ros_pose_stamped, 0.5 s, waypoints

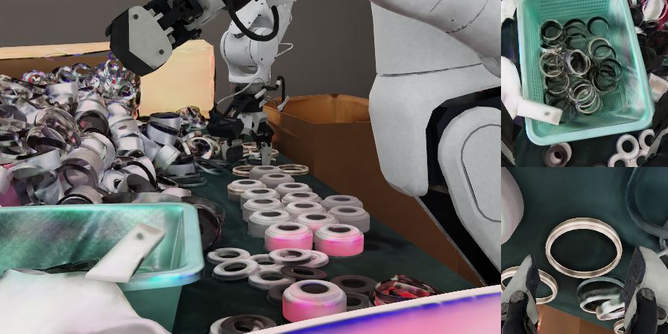R 212 -331 20, 1 1 -100, 70 -71 0, 80. L 461 357 282, 80 -20 -57, -23 -97 2, 120. Camera 472 1114 317, -18 -96 -20, -98 18 0
right_pose: {position: {x: 0.2118, y: -0.3312, z: 0.0198}, orientation: {x: -0.925, y: -0.381, z: -0.004, w: 0.002}}
right_gripper: {position: 0.0803}
left_pose: {position: {x: 0.4610, y: 0.3565, z: 0.2821}, orientation: {x: 0.882, y: -0.097, z: 0.457, w: 0.061}}
left_gripper: {position: 0.1202}

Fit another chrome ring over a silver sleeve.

right_pose: {position: {x: 0.2111, y: -0.3312, z: 0.0103}, orientation: {x: -0.924, y: -0.381, z: -0.001, w: 0.001}}
right_gripper: {position: 0.0549}
